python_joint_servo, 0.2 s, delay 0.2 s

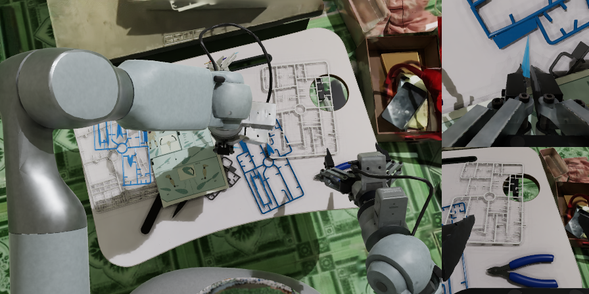R joints -80 36 16 138 61 -32 41, 413 -209 138, 79 12 -60, 16 -99 2, 92. L joints -48 -84 116 -90 -83 33 20, 432 34 10, 0 -2 -100, -100 3 0, 7. Camera 124 25 1207, 25 2 -97, 7 -100 0
right.servo_j([-1.402, 0.631, 0.278, 2.401, 1.062, -0.557, 0.711])
right.gripper.move(0.092)
left.servo_j([-0.833, -1.467, 2.019, -1.570, -1.442, 0.572, 0.342])
left.gripper.move(0.007)

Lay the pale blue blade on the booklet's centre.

left.servo_j([-0.887, -1.454, 2.011, -1.605, -1.451, 0.585, 0.362])
left.gripper.move(0.002)
